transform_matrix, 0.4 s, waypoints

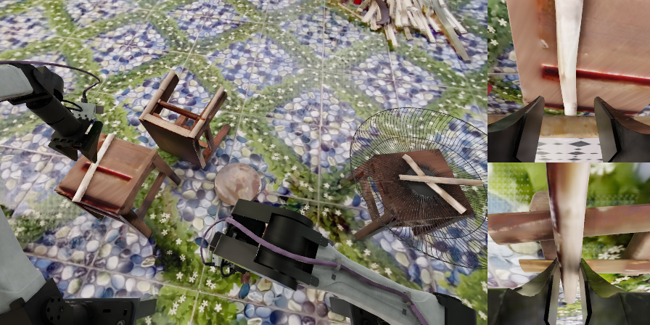R 130 -43 54, 0 0 -100, 100 0 0, 20. L 395 469 304, -2 -1 -100, -15 -99 1, 57. Camera 67 1 875, 47 0 -88, 0 -100 0
right matrix: 0.000 1.000 -0.002 0.130 1.000 0.000 0.001 -0.043 0.001 -0.002 -1.000 0.054; gripper: 0.020
left matrix: 0.988 -0.154 -0.022 0.395 -0.154 -0.988 -0.006 0.469 -0.020 0.009 -1.000 0.304; gripper: 0.057

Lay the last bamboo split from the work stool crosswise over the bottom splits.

right matrix: 0.004 1.000 0.004 0.130 1.000 -0.004 0.000 -0.043 0.000 0.004 -1.000 0.050; gripper: 0.000
left matrix: 0.988 -0.152 -0.011 0.397 -0.153 -0.988 -0.005 0.471 -0.010 0.006 -1.000 0.286
